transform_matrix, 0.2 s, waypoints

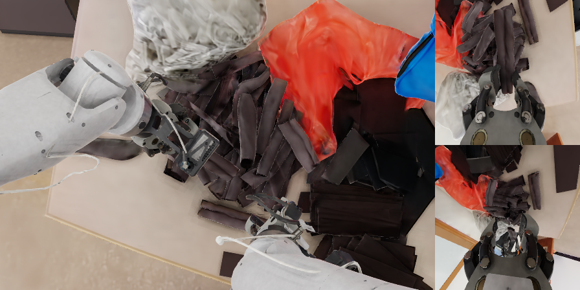R 356 -74 194, 49 -8 -87, -70 56 -45, 48. L 471 89 170, -1 -49 -87, -80 53 -28, 24. Camera 233 10 1123, 24 2 -97, 9 -100 0
right matrix: -0.520 -0.699 0.490 0.356 -0.826 0.559 -0.079 -0.074 -0.218 -0.446 -0.868 0.194; gripper: 0.048
left matrix: -0.598 -0.802 -0.009 0.471 -0.698 0.526 -0.486 0.089 0.394 -0.284 -0.874 0.170; gripper: 0.024

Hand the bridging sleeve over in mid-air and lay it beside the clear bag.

right matrix: -0.603 -0.678 0.421 0.360 -0.777 0.619 -0.116 -0.121 -0.182 -0.397 -0.900 0.213
left matrix: -0.465 -0.884 0.050 0.487 -0.791 0.390 -0.471 0.151 0.397 -0.259 -0.881 0.155; gripper: 0.000
